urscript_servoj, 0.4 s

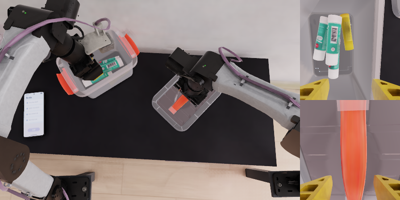R joints 50 139 118 -68 0 96, 305 -35 37, 1 2 -100, -72 -69 -2, 47. L joints -15 110 102 -76 15 42, 362 263 170, 3 -27 -96, -84 -52 12, 47. Camera 109 102 771, 23 -1 -97, -2 -100 0
servoj([0.8728, 2.4222, 2.0668, -1.1922, -0.0055, 1.6779]) # right
rq_move(127) # right
servoj([-0.2551, 1.9217, 1.7742, -1.3264, 0.2542, 0.7327]) # left
rq_move(127) # left

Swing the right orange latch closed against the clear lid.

servoj([0.8814, 2.3276, 1.9434, -1.1049, -0.0064, 1.5170]) # right
rq_move(124) # right
servoj([-0.4380, 1.8533, 1.7016, -1.2375, 0.1946, 0.4953]) # left
